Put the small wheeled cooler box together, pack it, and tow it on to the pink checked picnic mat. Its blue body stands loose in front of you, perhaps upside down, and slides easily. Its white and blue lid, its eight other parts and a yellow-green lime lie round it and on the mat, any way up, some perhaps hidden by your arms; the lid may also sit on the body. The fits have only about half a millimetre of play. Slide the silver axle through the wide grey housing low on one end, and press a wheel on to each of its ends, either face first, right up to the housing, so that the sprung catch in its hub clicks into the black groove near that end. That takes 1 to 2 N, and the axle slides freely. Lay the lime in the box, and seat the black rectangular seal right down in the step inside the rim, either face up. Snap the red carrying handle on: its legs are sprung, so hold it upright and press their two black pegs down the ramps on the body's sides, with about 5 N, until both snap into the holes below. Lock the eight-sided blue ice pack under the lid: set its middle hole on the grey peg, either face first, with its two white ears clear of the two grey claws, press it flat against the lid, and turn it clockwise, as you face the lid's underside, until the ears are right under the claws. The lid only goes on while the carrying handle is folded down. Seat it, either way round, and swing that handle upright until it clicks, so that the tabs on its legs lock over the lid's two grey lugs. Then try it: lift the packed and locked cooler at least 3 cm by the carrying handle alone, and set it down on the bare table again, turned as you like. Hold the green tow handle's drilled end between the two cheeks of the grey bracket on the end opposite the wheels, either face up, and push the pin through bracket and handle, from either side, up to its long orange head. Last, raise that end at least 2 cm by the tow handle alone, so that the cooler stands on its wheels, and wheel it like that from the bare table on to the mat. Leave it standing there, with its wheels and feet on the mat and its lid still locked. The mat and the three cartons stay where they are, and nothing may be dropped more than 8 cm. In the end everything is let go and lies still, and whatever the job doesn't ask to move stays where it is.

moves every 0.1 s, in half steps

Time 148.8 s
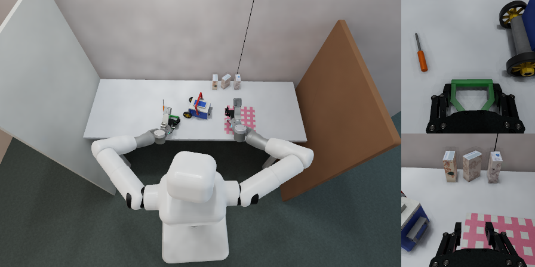C562 R554778441494542590600500506038e613717332 L461807438523551583596500473064e392730344

L517490483502534500490
L521492480502536500490
L519490482502536500490
L518492485502534500490
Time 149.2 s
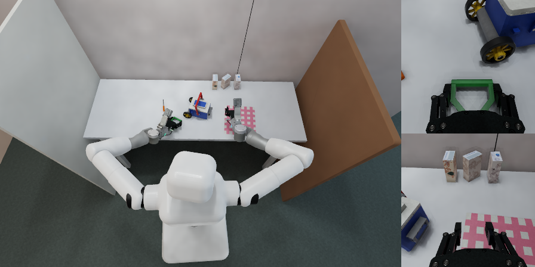C562 R554778441494542590600500506038e613717332 L466807433545551574586499448064e389729341

L518490485502534500490
L520490484502536502490
L518490487502532502490
L509492496502518502490
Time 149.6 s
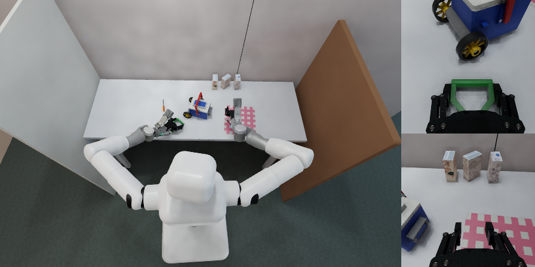C562 R554778441494542590600500506038e613717332 L470806429560551562572499431064e388727340

L508498499502514500490e500508500
L511502496502516500490e502510502
L508506497502514500490
L509504496502514500490
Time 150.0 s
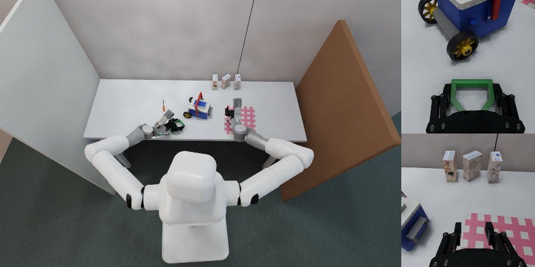C562 R554778441494542590600500506038e613717332 L472808427567550554563500423064e388729341

L508504497500508500490
L502504502
L500504502
L501504504
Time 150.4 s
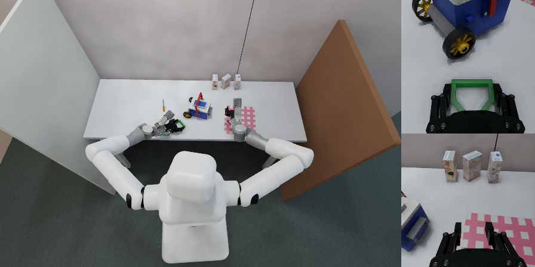C562 R554778441494542590600500506038e613717332 L472809427568551553562499421064e389729341

L503506504
L502502502502502500514
L502500500502502500510
L500500500500500500508
